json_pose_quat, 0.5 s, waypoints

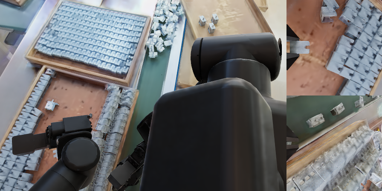R 212 43 44, 35 62 -71, 87 -50 0, 6. L 400 -23 146, 35 17 -92, 49 -87 2, 21. Camera 124 32 830, 9 -41 -91, -98 -22 0
{"right": {"position": [0.212, 0.043, 0.044], "rotation": [0.193, -0.799, -0.464, -0.331], "gripper": 0.006}, "left": {"position": [0.400, -0.023, 0.146], "rotation": [0.040, -0.948, -0.248, -0.192], "gripper": 0.021}}

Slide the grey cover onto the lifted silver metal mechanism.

{"right": {"position": [0.206, 0.029, 0.063], "rotation": [0.203, -0.803, -0.454, -0.328], "gripper": 0.000}, "left": {"position": [0.396, -0.021, 0.159], "rotation": [-0.005, -0.962, -0.173, -0.212], "gripper": 0.000}}
